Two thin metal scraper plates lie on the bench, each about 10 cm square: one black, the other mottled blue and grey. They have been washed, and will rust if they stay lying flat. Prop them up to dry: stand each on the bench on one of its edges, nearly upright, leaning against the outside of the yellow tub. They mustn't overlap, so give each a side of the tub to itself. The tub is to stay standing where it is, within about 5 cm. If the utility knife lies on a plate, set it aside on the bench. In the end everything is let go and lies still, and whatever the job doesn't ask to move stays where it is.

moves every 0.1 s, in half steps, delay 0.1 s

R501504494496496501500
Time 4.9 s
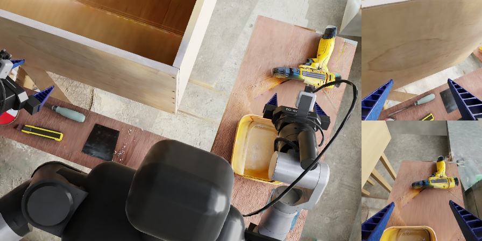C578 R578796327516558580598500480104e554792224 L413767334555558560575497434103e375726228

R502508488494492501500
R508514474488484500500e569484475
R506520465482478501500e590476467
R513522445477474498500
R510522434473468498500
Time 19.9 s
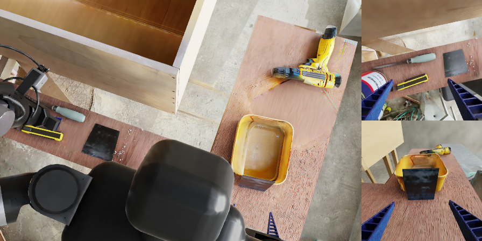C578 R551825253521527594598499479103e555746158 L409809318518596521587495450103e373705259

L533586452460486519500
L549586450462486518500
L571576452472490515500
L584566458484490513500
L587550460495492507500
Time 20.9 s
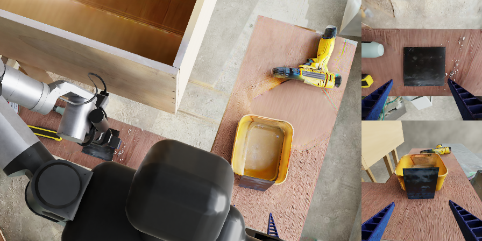C578 R551825253520527594598499479103e555745158 L439837302500600498595499467103e396717315

L502512500
L502504500
hold
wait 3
L498504500
L500506500
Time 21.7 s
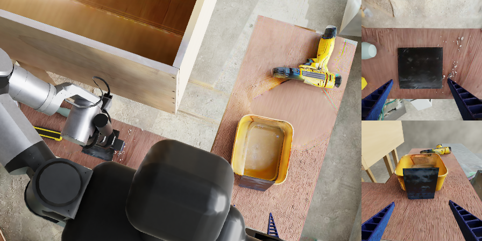C578 R551825253520527594598499479103e555745158 L439839302499600499595500468103e399719317

L500506502
L502506502
L502506502
L502506500
L502506500
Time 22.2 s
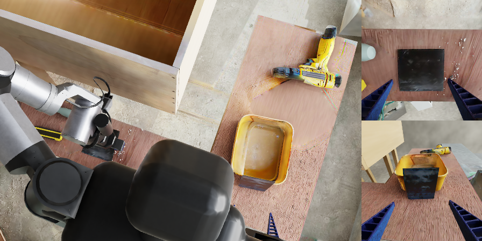C578 R551825253520527594598499479103e555745158 L439840302499600499595501468103e399720317

L502506500
L502506502
L502506502
L502506502
L502506500
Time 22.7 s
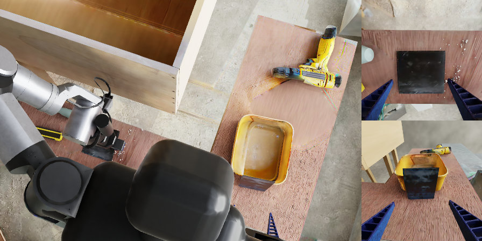C578 R551825253520527594598499479103e555745158 L439842303499600499595501468103e400721318

L502506500
L502504500
L502504500
L502504500
L502504500
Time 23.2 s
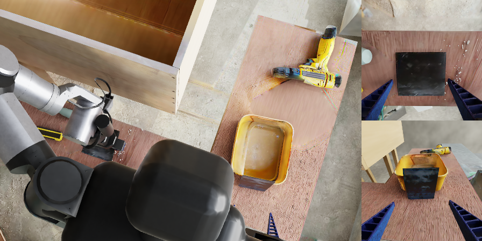C578 R551825253520527594598499479103e555745158 L440843303499600499595501468103e400722318

L502504500
L502504500
L500500500
hold
hold
hold
hold
L500502500
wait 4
L500500500
L500496500502500500500
L500500500
L500504498
hold
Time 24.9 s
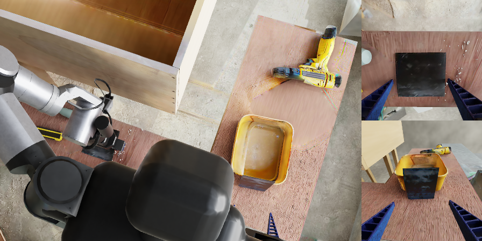C578 R551825253520527594598499479103e555745158 L440843303499600500595500468103e400722318

hold
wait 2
L500498500502500498500
L500494500
L500498498
L502504498
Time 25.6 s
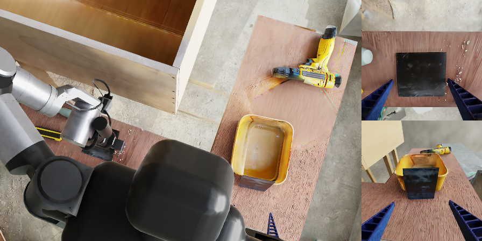C578 R551825253520527594598499479103e555745158 L439843303500600500595500468103e399722317

L502504500
hold
hold
hold
L502500500500500500467
L502500500500500500467
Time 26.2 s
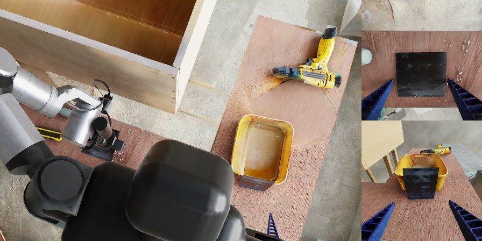C578 R551825253520527594598499479103e555745158 L440843303500600500595500468091e399722318

L500496500500500500479
L500496500500500500482
L500496500502500500482
L500498500502500500482
hold
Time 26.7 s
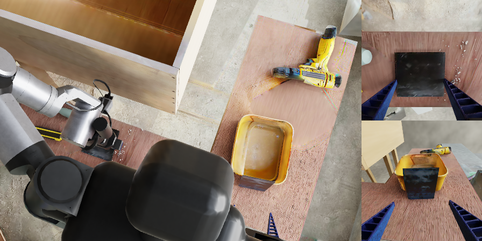C578 R551825253520527594598499479103e555745158 L440843303501600501595500468088e399722317

hold
hold
hold
L500502500500500500514
L500506500500500500508
L500504500500500500506
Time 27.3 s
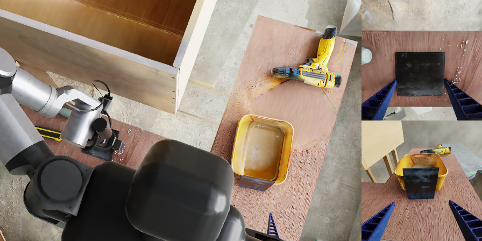C578 R551825253520527594598499479103e555745158 L440843303501600501595500468097e399722317

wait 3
L502502500
L502504500
L500504500500500500473
L500504500500500500474
L500504500498500500482
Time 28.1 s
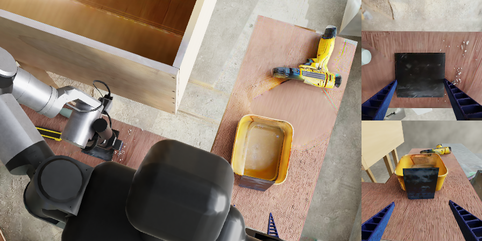C578 R551825253520527594598499479103e555745158 L440843303501600501595500468088e399723317

L500498498498500500482
L498498500500500500482
hold
hold
hold
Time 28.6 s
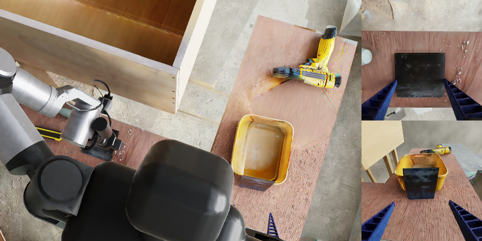C578 R551825253520527594598499479103e555745158 L440843303501600501595500468088e398722317

hold
L500490502502504498490
L501480506503508495490
L502472512507516491490
L503472516510522488490
L507472517514526484490
L511474516513532480490
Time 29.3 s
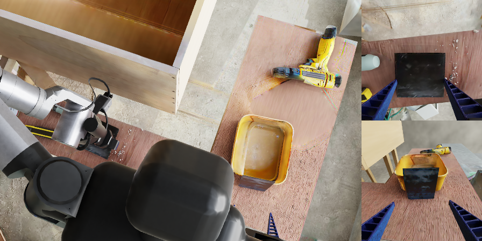C578 R551825253520527594598499479103e555745158 L440837306511599507588494453088e392717311

L516478512513536478490
L522480513515536477490
L531482503515536477490
L534484497513536478490
L544488487512536476490
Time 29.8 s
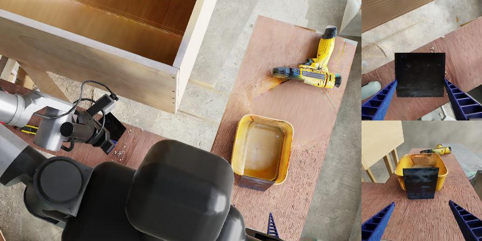C578 R551825253520527594598499479103e555745158 L448831308535593512564485425088e384714303

L550490486515536477490
L565492475515536477490
L578492471516534475490
L595492458516532473490
L604494453516530471490
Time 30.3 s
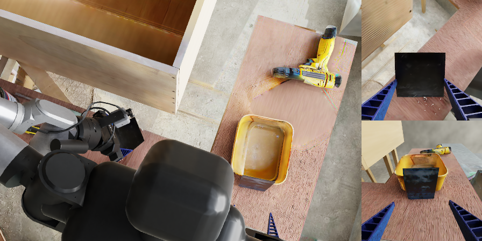C578 R551825253520527594598499479103e555745158 L466829303559580511533488406088e385722304

L612494452514526471490
L610496456514522473490
L613496459512520472490
L612496464512516472490e560582533
L614496476511514470490e568576530
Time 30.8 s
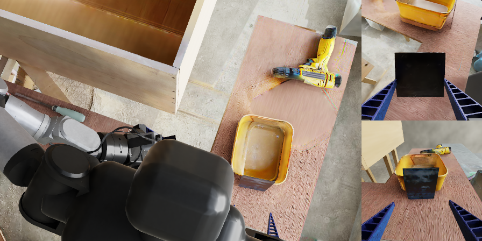C578 R551825253520527594598499479103e555745158 L496827291579561506511495401088e393742309

L616494477509518468490
L616498493507518466490
L618498503504520463490
L592506518501518469490
L573514523500518474490
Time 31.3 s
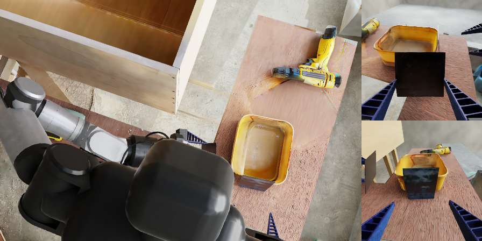C578 R551825253520527594598499479103e555745158 L524825288594533492493498400088e408759312

L554522522501514480490e587508535
L547526515501514480490e602500540
L532526507502512489490e577500526
L517528503
L514514502
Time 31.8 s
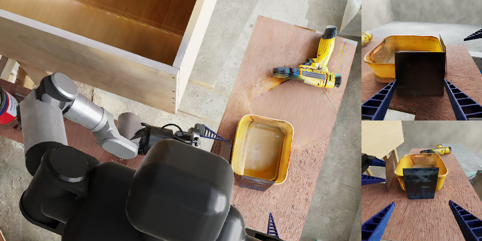C578 R551825253520527594598499479103e555745158 L534830291596523484484498401088e423763316

L512508500
L508506501
L506504499
Le513496506
Le513496506
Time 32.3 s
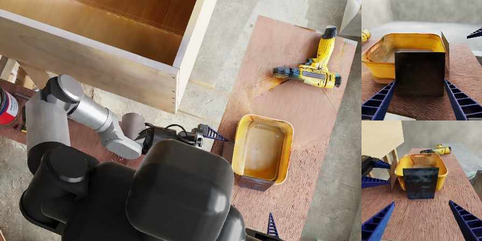C578 R551825253520527594598499479103e555745158 L535832291596522485485498401088e425764315

hold
hold
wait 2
L504500499
L502500500502500500516
L500500500500500500516
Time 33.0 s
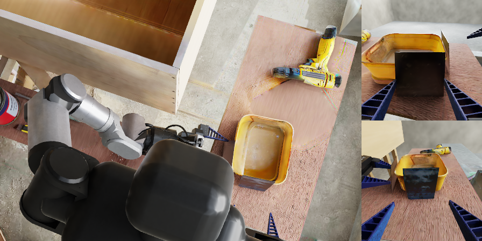C578 R551825253520527594598499479103e555745158 L536832291596522484484499401091e426764316

L500500500500500500512
hold
hold
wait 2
L492498499
L484496499
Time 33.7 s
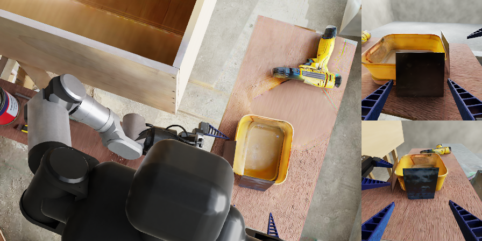C578 R551825253520527594598499479103e555745158 L535832291596522485484499401102e425763316

L471492499
L463490496
L453488497
L449486496e480470511
L449486496e484468513
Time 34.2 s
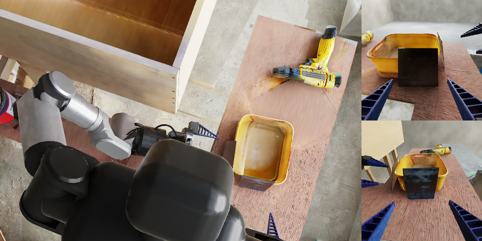C578 R551825253520527594598499479103e555745158 L527829291596522485484500401102e420760316

L453486495
L465490498
L478492500
L490494500
L498498500
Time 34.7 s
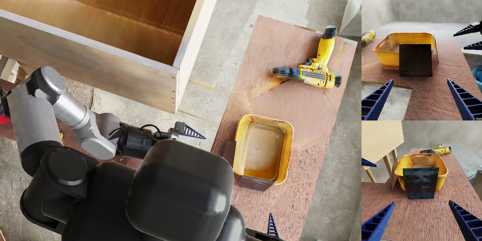C578 R551825253520527594598499479103e555745158 L518827290596523485484499401102e415755318

hold
hold
hold
hold
hold
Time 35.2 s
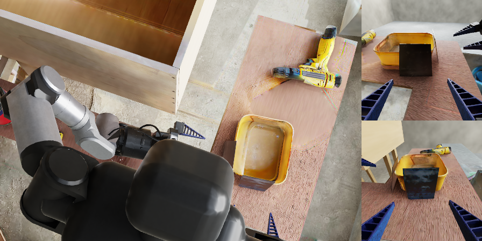C578 R551825253520527594598499479103e555745158 L518827290596522484484499401102e415755318

hold
hold
hold
hold
hold
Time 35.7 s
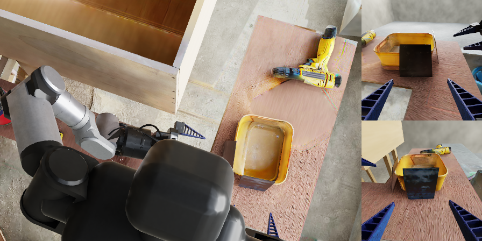C578 R551825253520527594598499479103e555745158 L518827290596522484484499401102e415755318

hold
hold
